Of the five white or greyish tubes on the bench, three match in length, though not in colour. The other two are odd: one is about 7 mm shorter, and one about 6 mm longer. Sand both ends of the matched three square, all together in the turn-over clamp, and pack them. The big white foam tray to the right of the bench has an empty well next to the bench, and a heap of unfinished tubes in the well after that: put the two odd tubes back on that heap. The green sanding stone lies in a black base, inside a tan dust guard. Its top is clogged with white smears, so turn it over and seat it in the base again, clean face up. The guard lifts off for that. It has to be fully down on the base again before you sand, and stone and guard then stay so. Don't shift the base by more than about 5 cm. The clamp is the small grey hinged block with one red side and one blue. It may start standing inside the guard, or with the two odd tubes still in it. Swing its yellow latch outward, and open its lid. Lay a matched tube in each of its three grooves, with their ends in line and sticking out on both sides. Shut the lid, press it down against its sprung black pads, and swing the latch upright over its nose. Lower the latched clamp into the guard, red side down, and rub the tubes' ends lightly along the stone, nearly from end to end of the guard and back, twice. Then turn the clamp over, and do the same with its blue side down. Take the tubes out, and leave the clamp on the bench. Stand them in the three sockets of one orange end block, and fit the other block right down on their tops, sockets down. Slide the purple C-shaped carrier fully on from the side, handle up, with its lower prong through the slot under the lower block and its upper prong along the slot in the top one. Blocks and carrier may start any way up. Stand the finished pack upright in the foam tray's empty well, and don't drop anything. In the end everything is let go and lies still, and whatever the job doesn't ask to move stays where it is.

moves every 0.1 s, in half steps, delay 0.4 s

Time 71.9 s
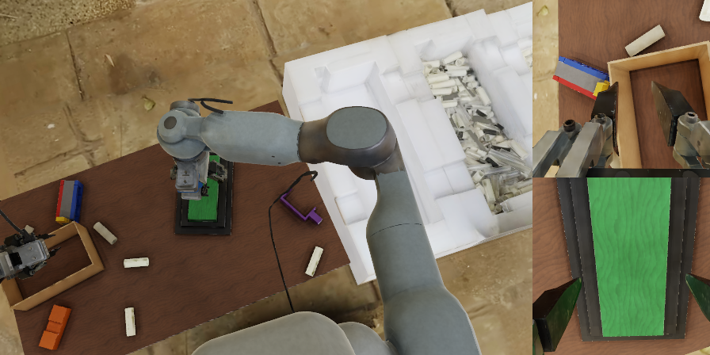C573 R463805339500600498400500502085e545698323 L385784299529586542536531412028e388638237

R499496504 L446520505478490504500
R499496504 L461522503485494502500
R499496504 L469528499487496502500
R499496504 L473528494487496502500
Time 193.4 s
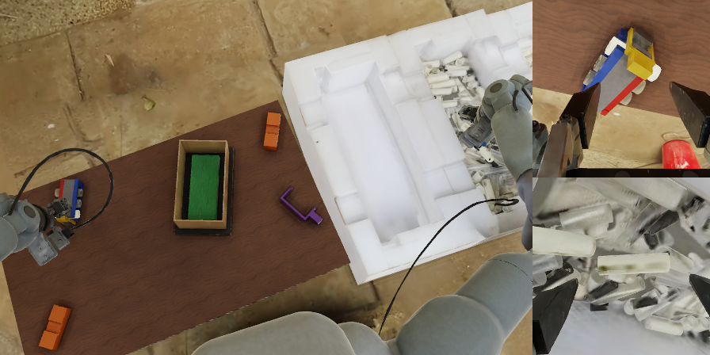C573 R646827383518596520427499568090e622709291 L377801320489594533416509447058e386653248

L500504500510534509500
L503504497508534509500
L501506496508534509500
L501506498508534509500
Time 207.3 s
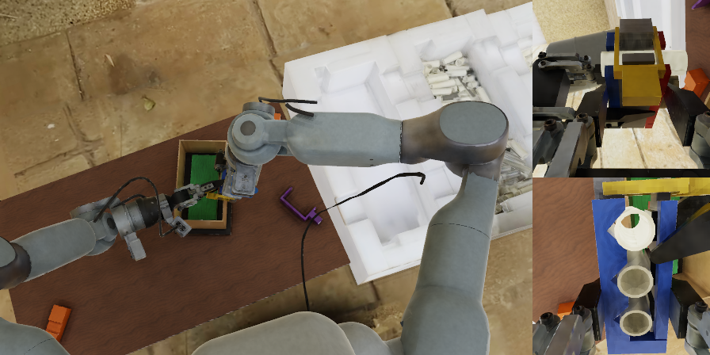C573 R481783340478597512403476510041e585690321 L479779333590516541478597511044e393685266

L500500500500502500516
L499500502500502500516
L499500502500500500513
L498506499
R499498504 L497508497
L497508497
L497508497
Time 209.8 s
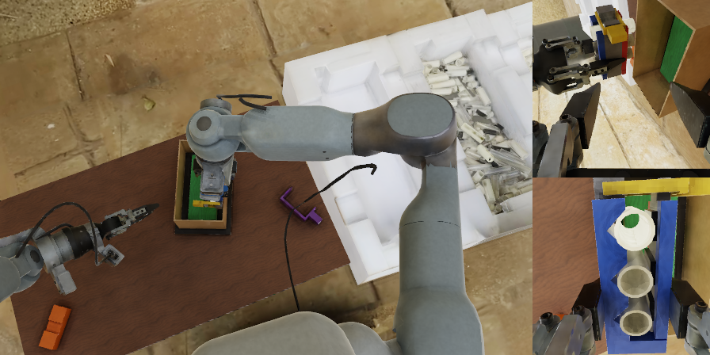C573 R471788336492600504400492503041e564690325 L438777316578539550456590500058e378666241

R484502499e465476500 L470504487498496508500
R489498507501498496490 L478500489498498506500
R493498504 L481502492
R491498502501500496490 L484502491497498503500
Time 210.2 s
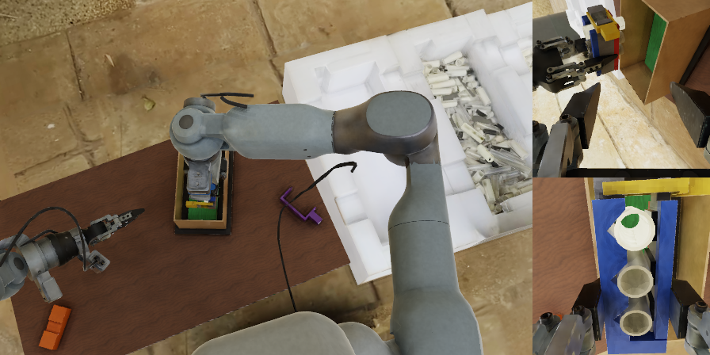C573 R468789335496600501400496503041e557688325 L431777314574544551451587496058e377663235

R493500502 L486502492
R493500502499500498490 L487500494499498502500
R495500503e484482499 L487502494499498504500
R494500500e482480499 L487502494
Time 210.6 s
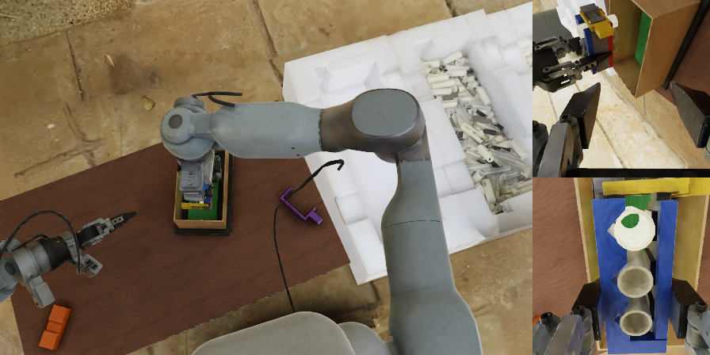C573 R466789336498600502400498502041e552686325 L428777312572546552449586495058e376661232

R496498505 L493500496
R498496506 L495502496
R499498504 L497502497
R498496501
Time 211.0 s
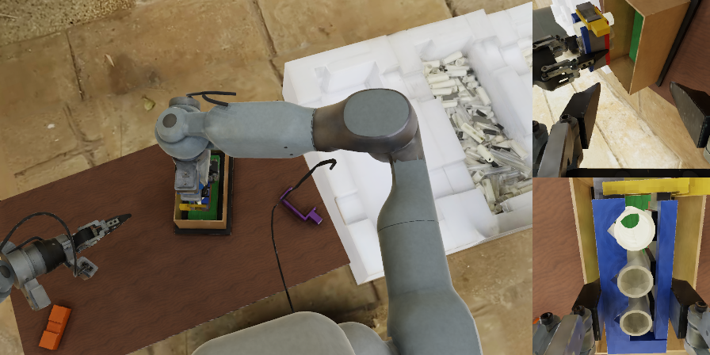C573 R465789335499600501400499502041e550685325 L425777311571548552447585494058e376660230

R498496501
hold
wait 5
R498526499
R498546499
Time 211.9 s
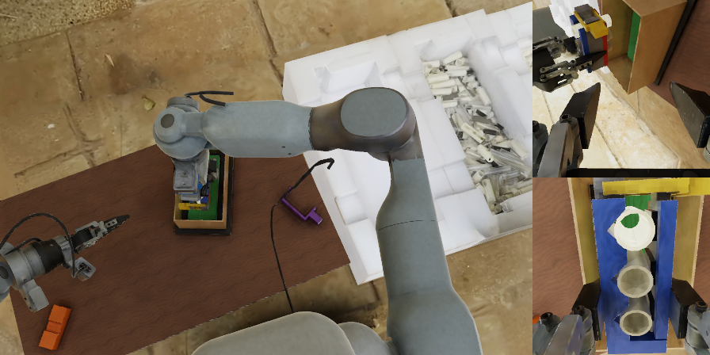C573 R464789335499600501400499502041e548684325 L425777311570548552447584494058e376660230

R503554497
R505532497
R501524496
R500526494
R502528492
R502524494
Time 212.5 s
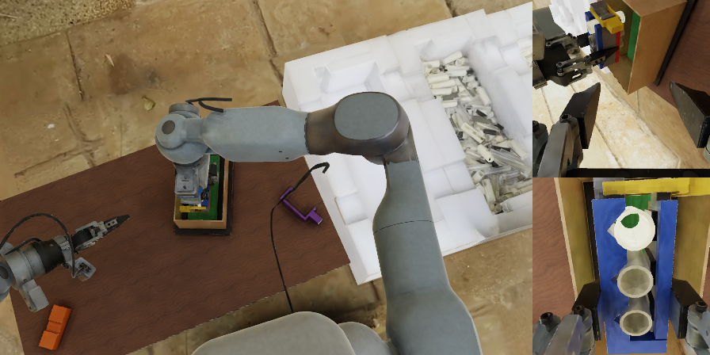C573 R464796335499600501400499502041e547687325 L425777311570548552447584494058e376660230

R501518496
R501516496
R502518494
R501516496e499524498
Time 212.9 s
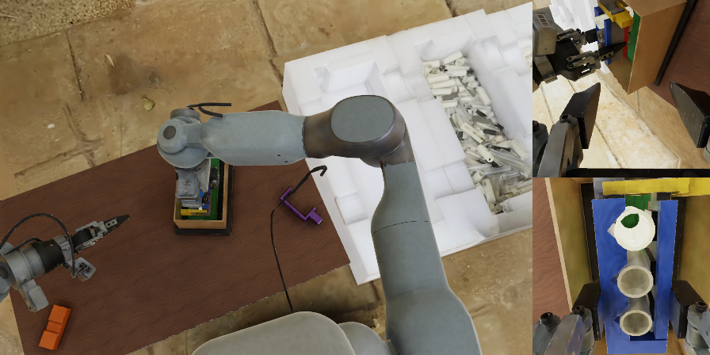C573 R464800335499600501400499501041e546689324 L425777311570548552447584494058e376660230

R501516496e501524498
R502512494
R504506499
hold
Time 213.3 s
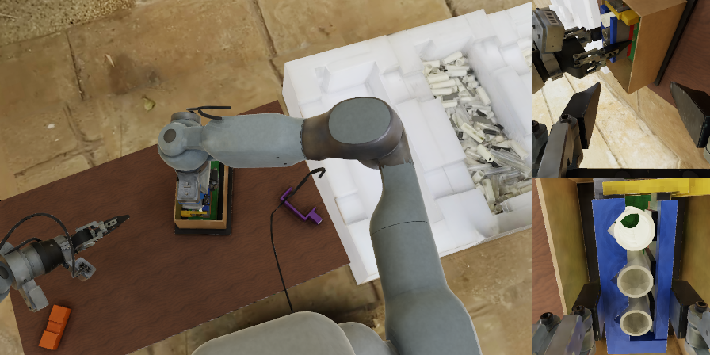C573 R464803334499600502400499501041e546691324 L425777311570548552447584494058e376660230

hold
hold
hold
R501504498501500498490
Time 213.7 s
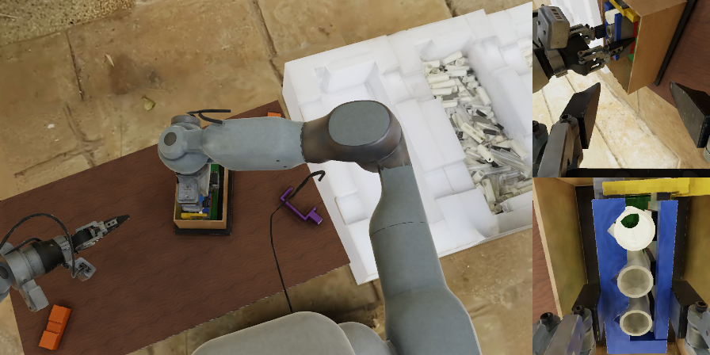C573 R464804334499600501400499501041e546693324 L425777311570548552447584494058e376660230

R501506498
R501508498
R501508498
R501508498
R499508498
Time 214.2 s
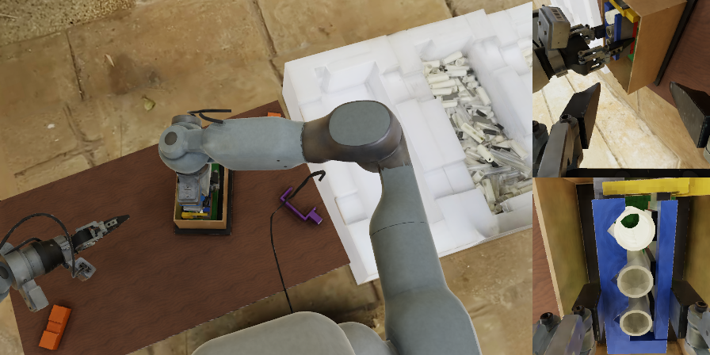C573 R464804334499600501400499502041e546693324 L425777311570548552447584494058e376660230

R498508499
R498508499
R498508499e501516498
R499510498e503518497
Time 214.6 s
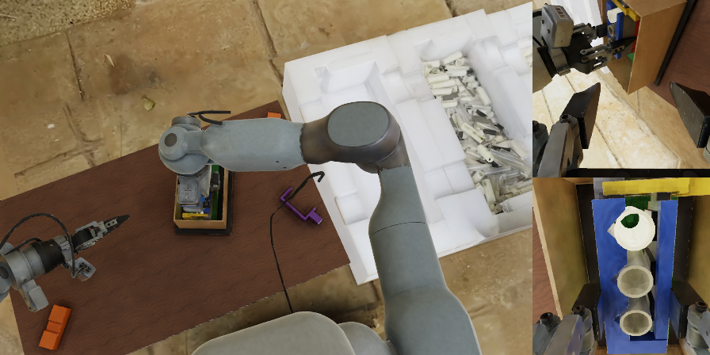C573 R464806334500600502400500502041e546694324 L425777311570548552447584494058e376660230

R500500500
hold
hold
hold
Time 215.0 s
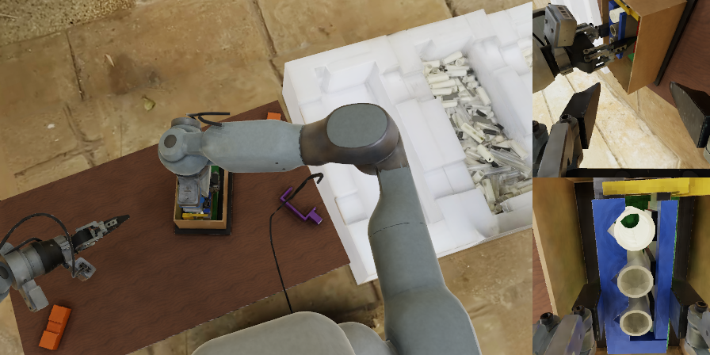C573 R464806334500600502400500501041e546695323 L425777311570548552447584494058e376660230

R499502498
R499504498
R498502506
R499502516
R500504527
R500504535
R501504540
R503502545
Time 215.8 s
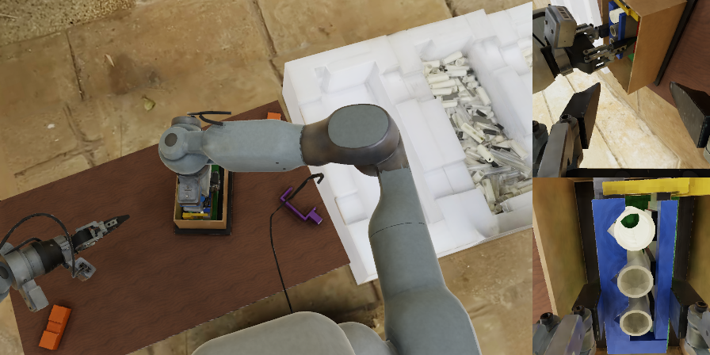C573 R464806335500600501400500501041e546696323 L425777311570548552447584494058e376660230

R505502545
R503502545
R501502538e491514495
R500502535e491516495
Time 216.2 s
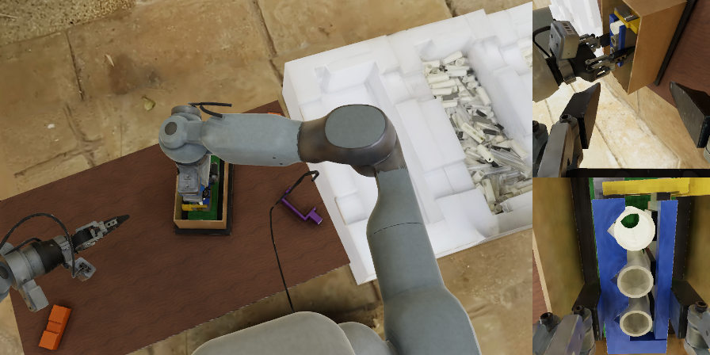C573 R464806340500600501400500501041e545696323 L425777311570548552447584494058e376660230

R500502527
R502504528
R502504520
R502502515
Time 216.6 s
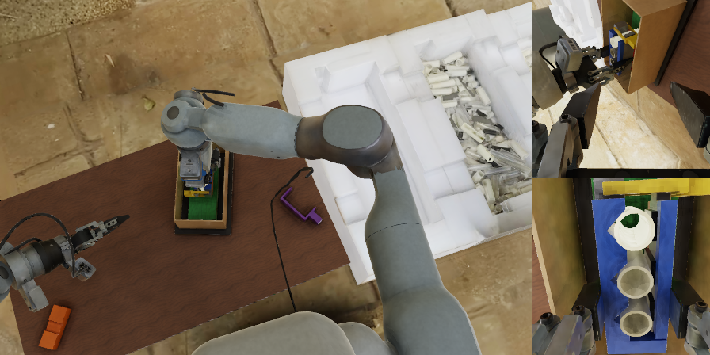C573 R464806349500600501400500501041e543697323 L425777311570548552447584494058e376660230

R501504504
R502506499
R502506488
R500506479
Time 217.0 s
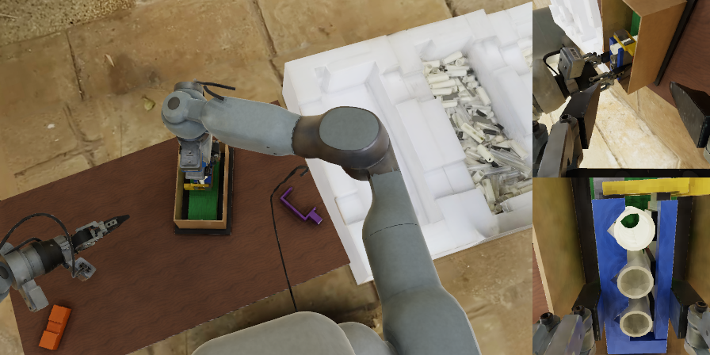C573 R464806353500600501400500501041e542698322 L425777311570548552447584494058e376660230

R502506467
R501506456
R498506451
R498506449
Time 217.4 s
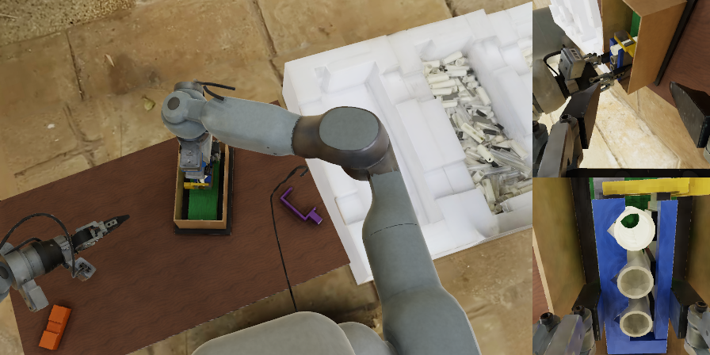C573 R464806353500600502400500502041e542698322 L425777311570548552447584494058e376660230

R501506448
R502506451
R502506452
R501506454
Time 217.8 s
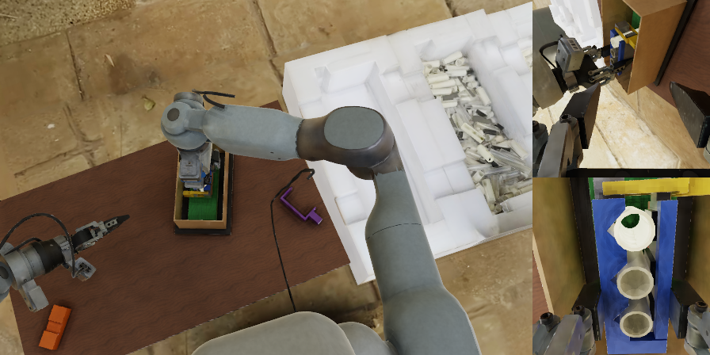C573 R464807346499600503400499502041e545698323 L425777311570548552447584494058e376660230

R503506461
R504506466
R504506474
R504506478
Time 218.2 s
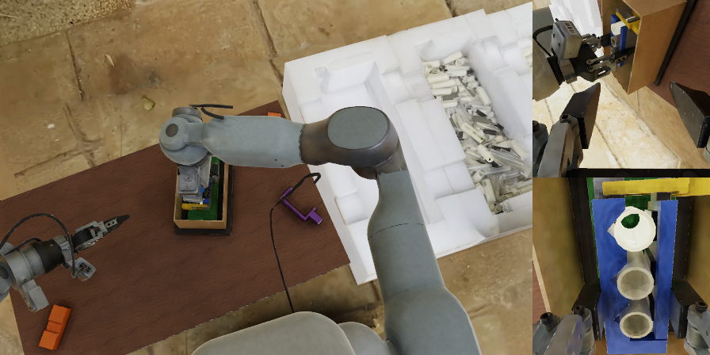C573 R463807339499600503400499502041e546698323 L425777311570548552447584494058e376660230

R503506489
R504506495
R505506506
R504506514
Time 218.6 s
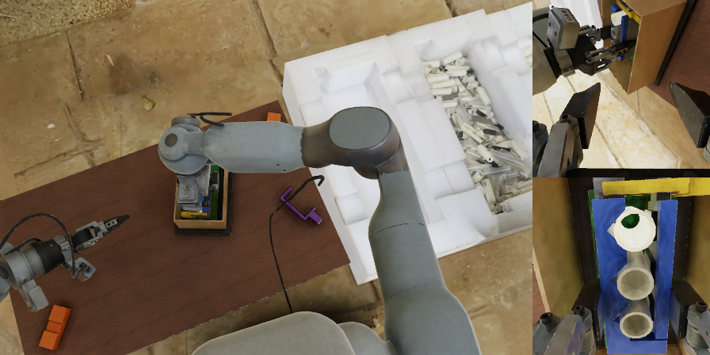C573 R463807335499600503400499502041e546698323 L425777311570548552447584494058e376660230

R505506525
R506506537
R505506545
R507506548
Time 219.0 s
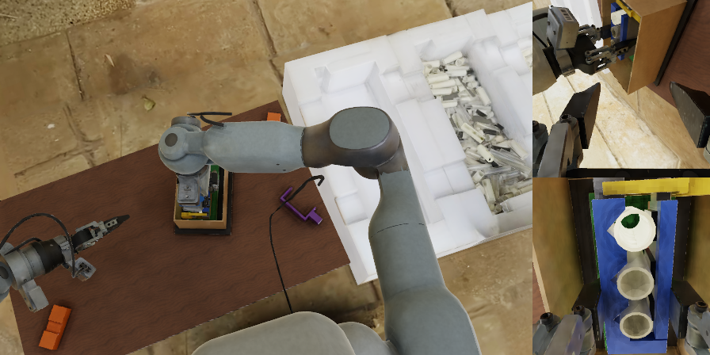C573 R463807334499600501400499501041e546698323 L425777311570548552447584494058e376660230

R505506545
R507504546
R506504543
R504504541
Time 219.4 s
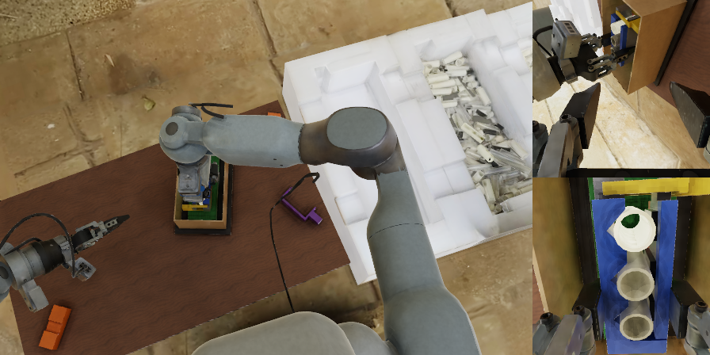C573 R463807340499600501400499501041e545698323 L425777311570548552447584494058e376660230

R503504532
R504504528
R502504520
R504504516
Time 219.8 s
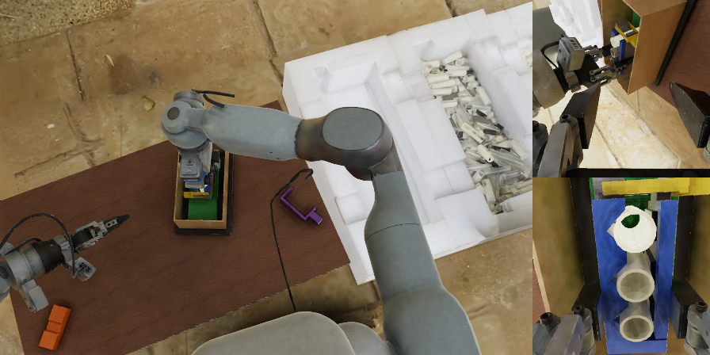C573 R464807348499600501400499501041e543699322 L425777311570548552447584494058e376660230

R503506505
R502506499
R503506489
R504508480
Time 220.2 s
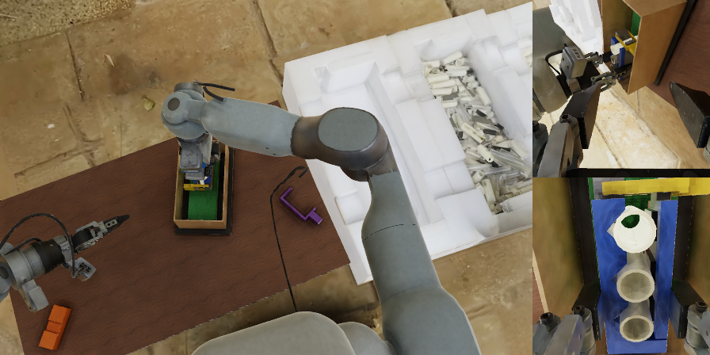C573 R464807353499600501400499501041e542699322 L425777311570548552447584494058e376660230

R503508468e511512499
R502508459
R498508449
R499506448
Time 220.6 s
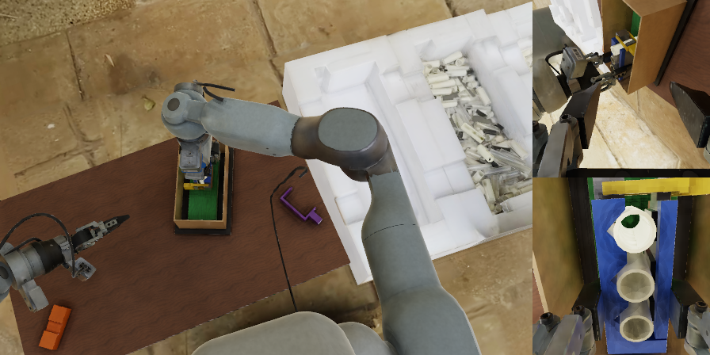C573 R464807353499600502400499502041e542699322 L425777311570548552447584494058e376660230

R500506446
R500506450
R502506465
R503506470
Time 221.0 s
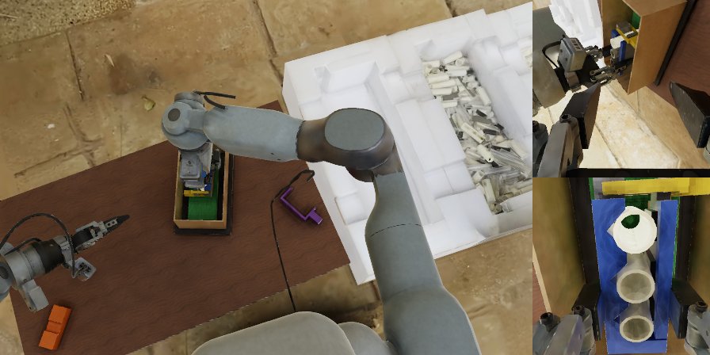C573 R464808347500600503400499502041e544700322 L425777311570548552447584494058e376660230

R502506471
R502506471
R502506478
R504506480
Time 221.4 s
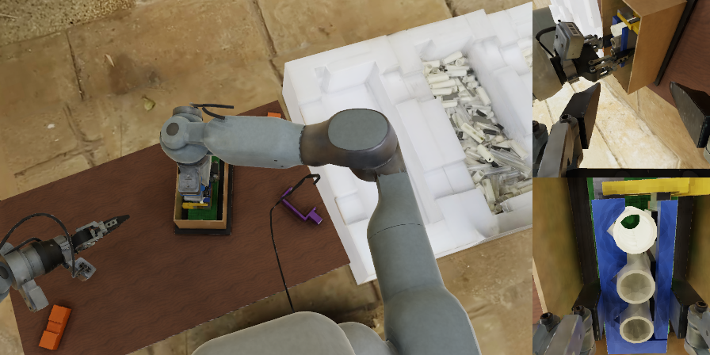C573 R464808340499600503400499502041e546700322 L425777311570548552447584494058e376660230

R504506478
R505506476
R504506480
R503506482
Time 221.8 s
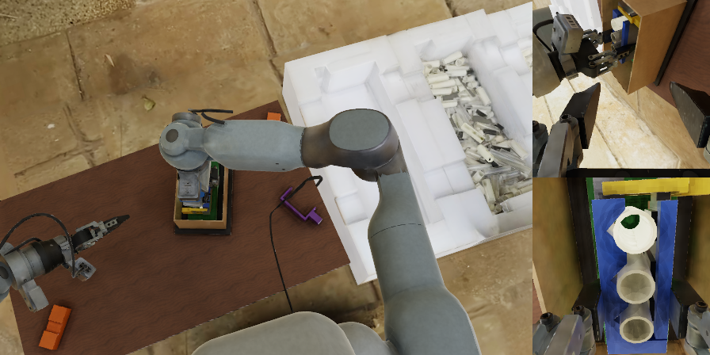C573 R463808337499600503400499502041e546700323 L425777311570548552447584494058e376660230

R503508482
R505506485
R504506487
R505508489
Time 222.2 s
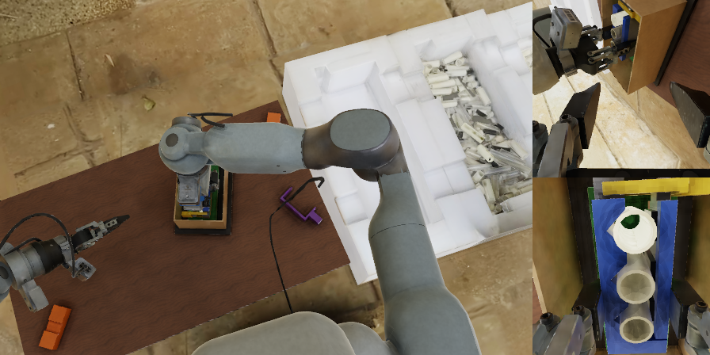C573 R463808335499600503400499502041e547700323 L425777311570548552447584494058e376660230

R505506491
R505506491
R505506491
R505506491
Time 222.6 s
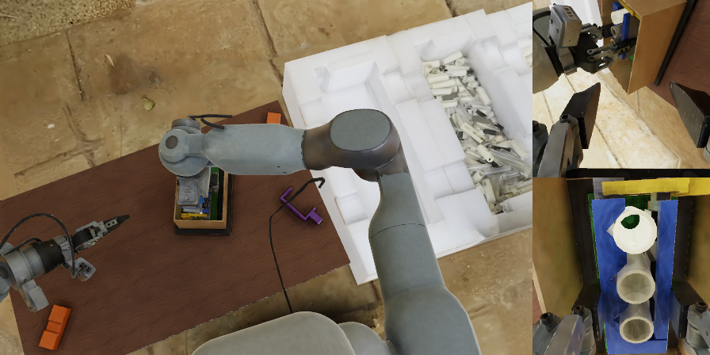C573 R463808334499600502400499502041e547699323 L425777311570548552447584494058e376659230

R505506491
R505506491
R504478499 L508500502490492499500
R504448507 L516498503479486500500
R496430520 L523494501479486500500
R491418524 L525492501480486498500
R493420515 L523496499478486496500
R494422513 L523494501480488496500
R495428511505494512490e529442509 L525496499477484493500
R498434508509492519490e556442508 L531494501471478491500
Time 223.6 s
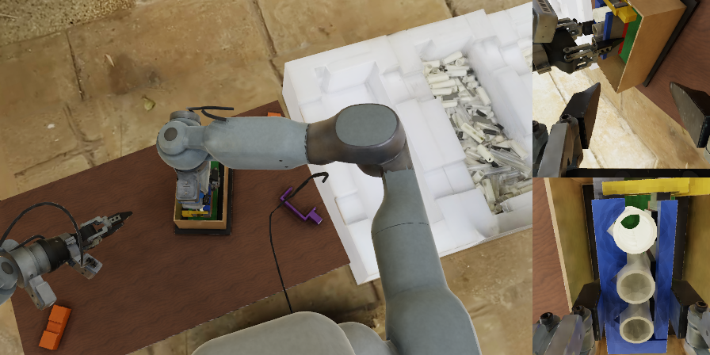C573 R465798334501600501400501502041e549695324 L427777312564556552449582475058e378655230

R509452505513490527490 L534494500470478489500
R504472493513488533490 L535492500472478488500e509482505
R508480486511486533490 L534494500474478488500e507488504
R505482483511486533490 L537490501475478486500
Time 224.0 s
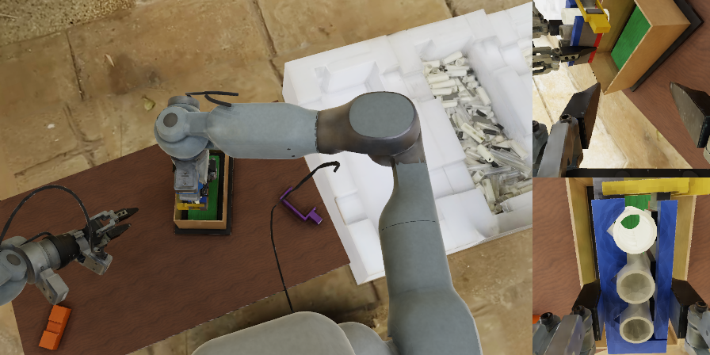C573 R465784336494600503400494499041e556687325 L431777312560562551458578453058e380650231

R505484483511486534490 L537492503474478484500
R505484483511488534490 L537494503474478484500
R507484483511488533490 L535494502474478484500
R507484483511488533490 L535494500476478482500e504498507
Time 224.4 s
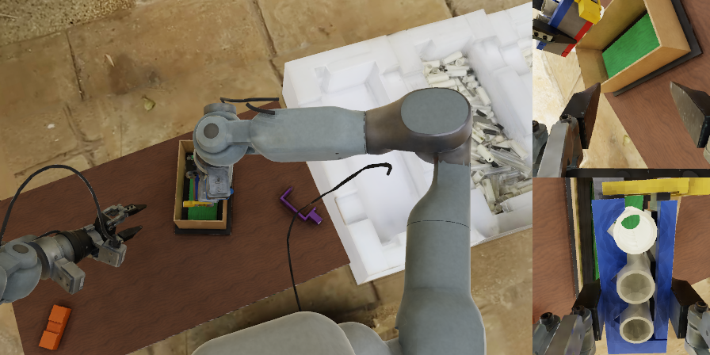C573 R466781336473596510404474491041e572685324 L436776312557566549474571435058e382647233

R507486485511488533490 L534494500476480482500e499502504
R508486486511488533490e578530457 L535494500475478480500
R508486486511488533490e572530455 L535494502475480480500
R506484487511488533490 L535496500475480480500
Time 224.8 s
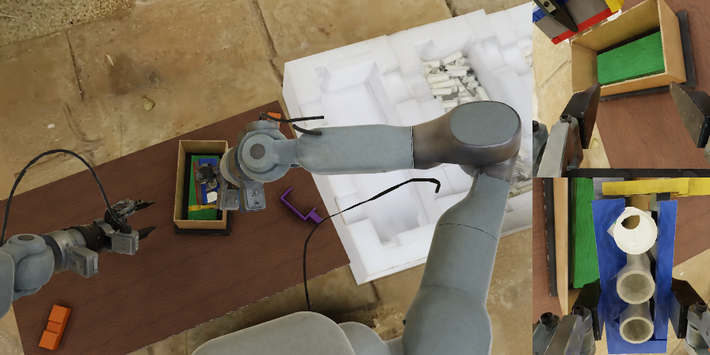C573 R467777333447584515416451478041e593689318 L443774314557568546498557418058e385644237

R505484489509488532490 L533496502475480480500
R507486490509488532490 L532498499475482480500e494514505
R511488493512490531490 L531498501475484480500e493518504
R511488497512492531490 L530494503473482477500
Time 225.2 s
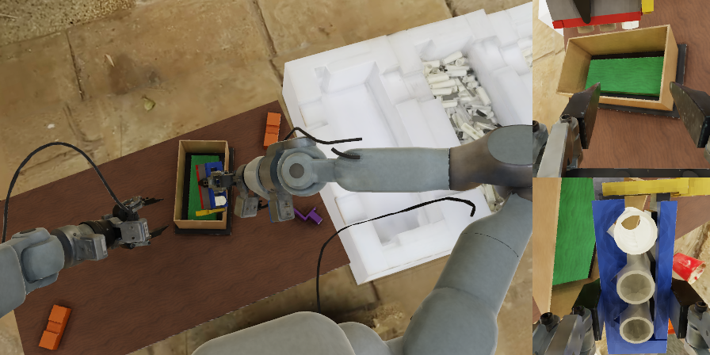C573 R469775331428567516432435466041e607694309 L449773314560567543520540410058e385645239

R511488497510492530490 L530494505474484475500
R511490497510490530490 L530496503474486475500
R511490499512490529490 L528498504474488475500
R512490502512492529490 L529498502474492475500
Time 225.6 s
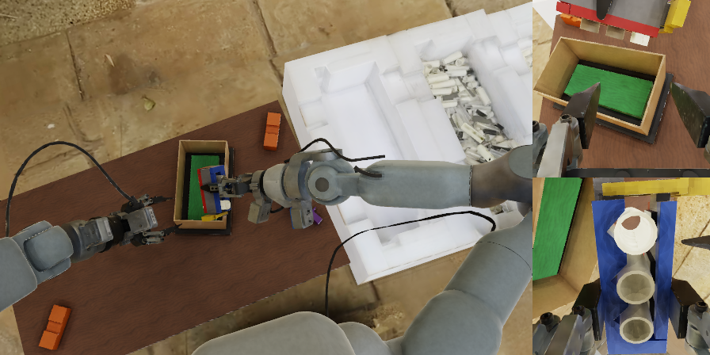C573 R470772328415550513450426456041e615696303 L455772314564566539535520409058e385647240

R510490501510492530490e504532487 L526498504472492475500
R510490501510492528490e499536489 L524498503473494473500e492542512
R510490503510492528490 L524498503475496474500e490546514
R506484502512492529490 L523498507473494473500
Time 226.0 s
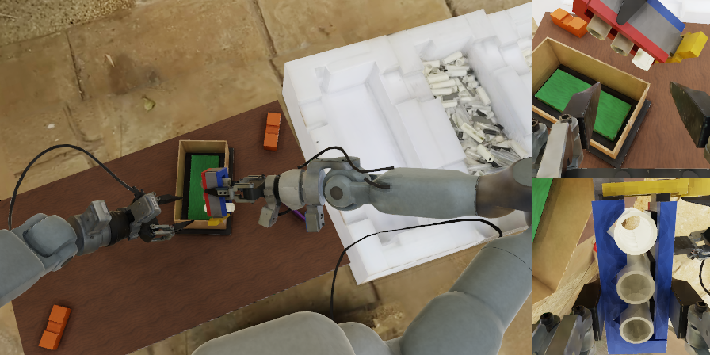C573 R471769326405529509471420447041e618700299 L461771315572560534546494412058e384651243

R508488502512492529490 L523496507473498471500
R506490500511492526490 L520498504477502472500
R505496506506496514490 L509504505486500483500
R503492505506496514490 L509502505488502486500
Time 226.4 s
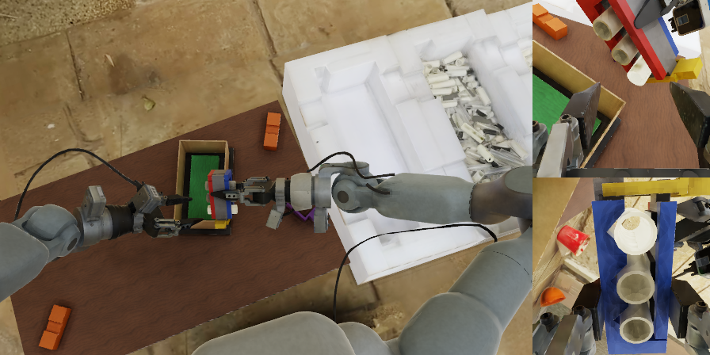C573 R474767324400506503494420440041e617707298 L467769315583549525546464419058e383659247

R502486501509494517490 L515498500485506481500
R502490501507494517490 L513500504485506481500
R504492501506496514490 L511502503484504483500
R503490503506496514490 L511500503485506481500
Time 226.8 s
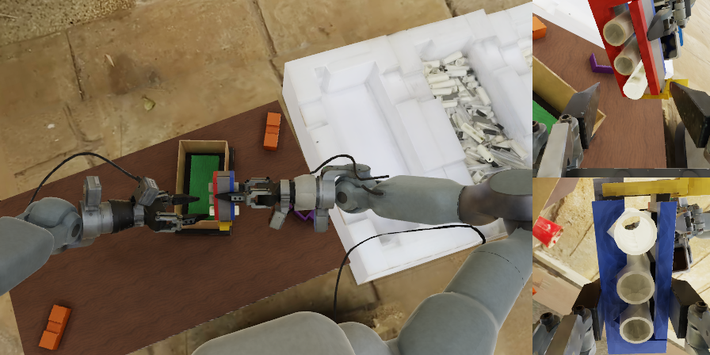C573 R475766323400493499506423437041e614712298 L469769316590540520539449424058e384666251

R501490502508496515490 L512500502485506481500
R500492506505498510490 L505504504491504489500
R500494506 L503502503e498518499
R499494504 Le495508494
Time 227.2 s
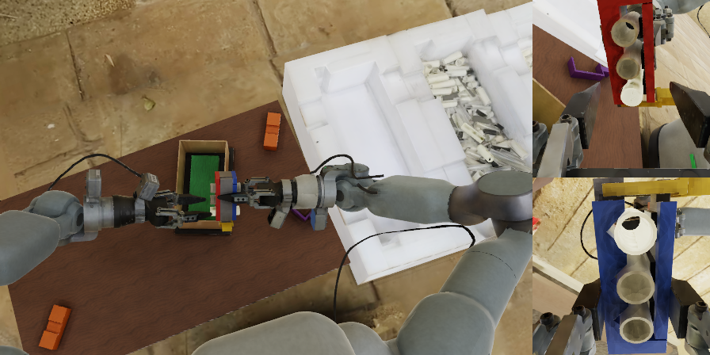C573 R476764322402481493518427434041e611716299 L473768315596527511526434430058e386674256

R497492503
R497492503
R497492503
R497492503
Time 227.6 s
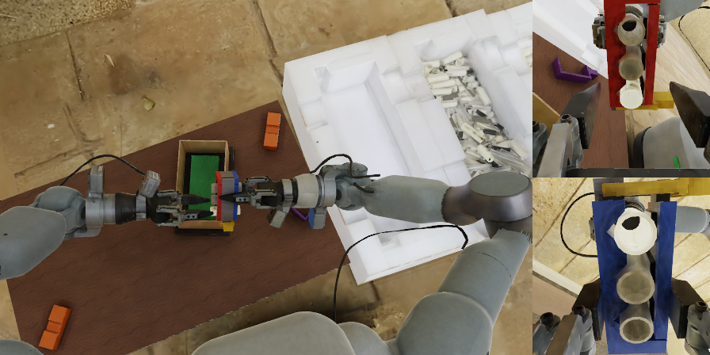C573 R476764322403478492522429433041e609718299 L473768316597522508522430432058e387678258

R497492503
R499494502
hold
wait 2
L518506501
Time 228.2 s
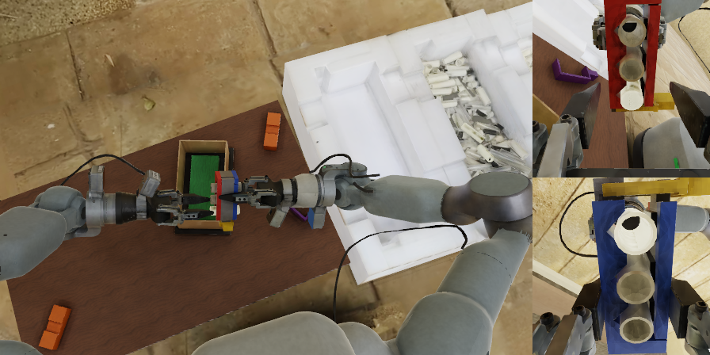C573 R476764322403477492522429433041e609718299 L473768316597522508522430432058e387679258

L535510502
L540508499501500498500
L523504501
L517504499
L520502502
L523502501
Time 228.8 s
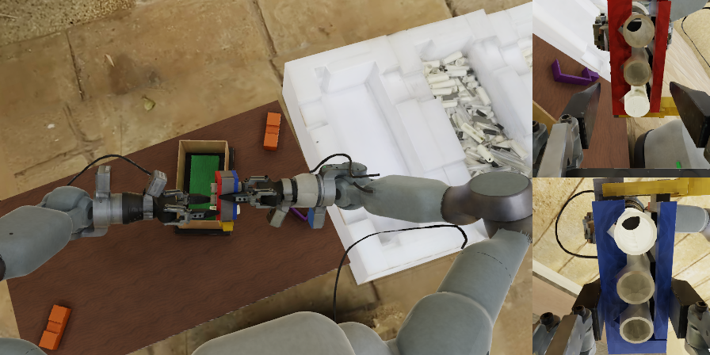C573 R476764322403477492522430433041e609718299 L477770317597523508522430432058e387680259

L516502501
L515502500
L515502500
L515502500
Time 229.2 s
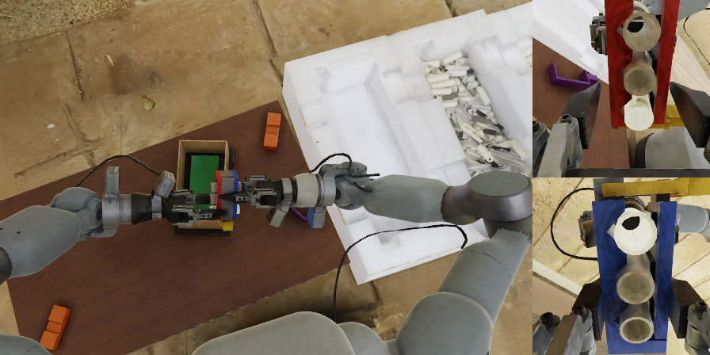C573 R476763322403477492522430433041e609718299 L482770317597522509522430432058e389681261

L513502500
L510500501
L506498500
hold
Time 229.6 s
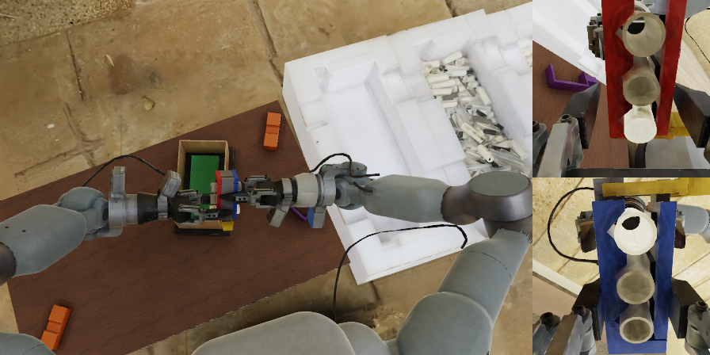C573 R476763322403477492522430433041e609718299 L484771317597522509522430432058e389681262

hold
hold
L500500500500500500460
L500500500500500500460
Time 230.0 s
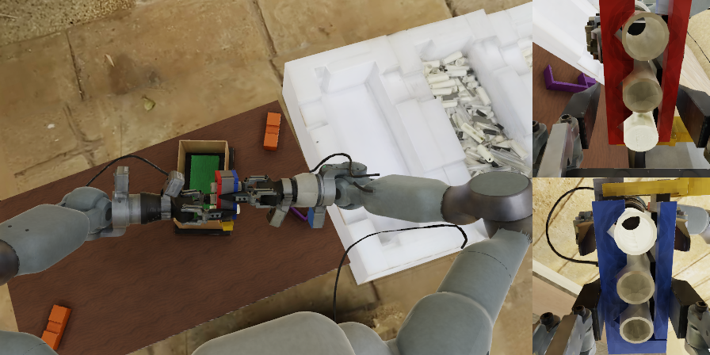C573 R476763322403477492522430433041e609718299 L485771317597522509522430432058e390682262

L500500500500500500460
L500500500500500500461
L500500500500500500461
L500500500500500500461
hold
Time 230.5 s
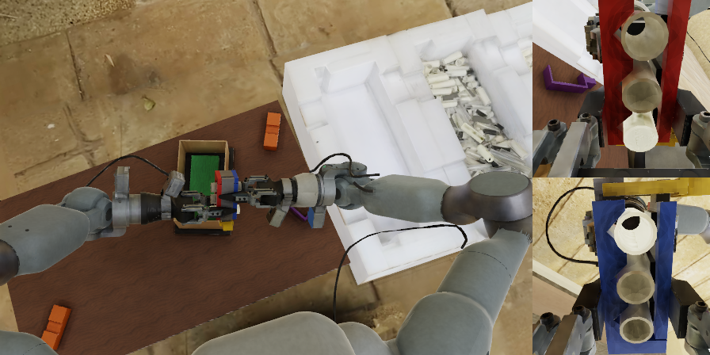C573 R476763322403477492522430433041e609718299 L485771317597522509522430432041e390682262

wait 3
R500500500500500500517
R500500500500500500517
R500500500500500500515
R499504498500500500505
R499504496
